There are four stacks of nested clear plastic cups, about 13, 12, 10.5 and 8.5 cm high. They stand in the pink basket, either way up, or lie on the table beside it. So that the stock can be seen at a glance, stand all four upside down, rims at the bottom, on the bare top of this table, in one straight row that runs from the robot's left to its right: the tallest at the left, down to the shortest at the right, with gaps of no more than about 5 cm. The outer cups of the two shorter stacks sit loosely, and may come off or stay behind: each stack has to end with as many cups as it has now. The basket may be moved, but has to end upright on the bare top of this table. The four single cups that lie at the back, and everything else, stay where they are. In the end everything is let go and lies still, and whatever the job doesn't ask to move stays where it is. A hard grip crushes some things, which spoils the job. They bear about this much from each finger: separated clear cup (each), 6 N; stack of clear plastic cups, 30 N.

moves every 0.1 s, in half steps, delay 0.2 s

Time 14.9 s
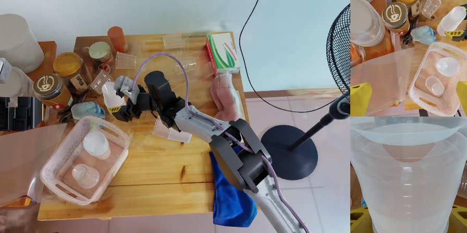C565 R451684345406531516518504598061 L415624309496591541600505500094

R499508508504504504500
R499508508
R500508506
R502508504
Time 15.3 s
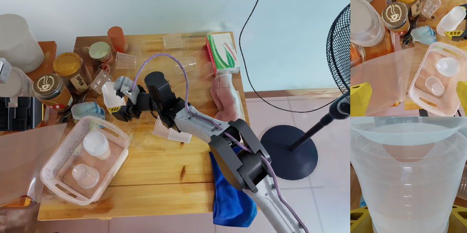C565 R450684346406529517518503598061 L415624309496591541600505500094

R502508504
R502506502
R502508502
R502508502
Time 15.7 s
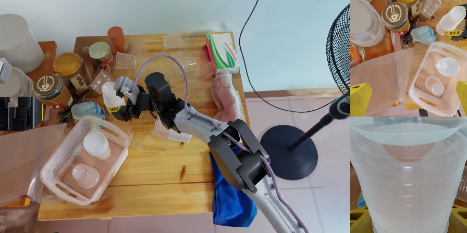C565 R450685346406528518519502598061 L415624309496591541600505500094

R502506502
R502506500
R502506500
R502506500
R502506500
R502506500
R502504500498500498527 L500500500500500500495
R502500500498500498527 L500500500500500500495
R500494498500498500517 L500500500500500500490
R496468498504496506500 L500500500500500500492
R492438499509496509500 L500500500500500500495
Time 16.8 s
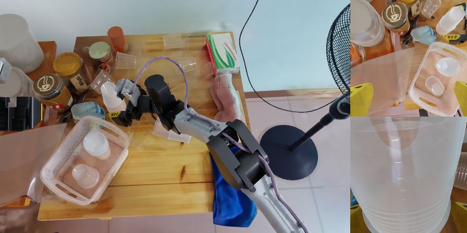C565 R451691346408534519522505597087 L415624309496591541600505500087

R492420499509496509500
R492396499509496509500
R492368501511494511500
R492332503511496515500
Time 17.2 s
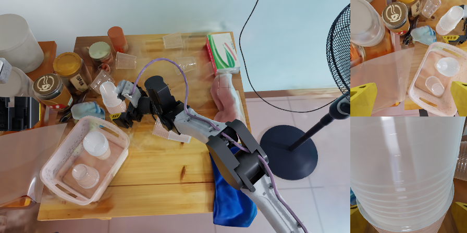C565 R452692346409536518522507597087 L415624309496591541600505500082

R490328503513496517500
R486332505518496521500
R486352505520494520500
R490342505516496519500
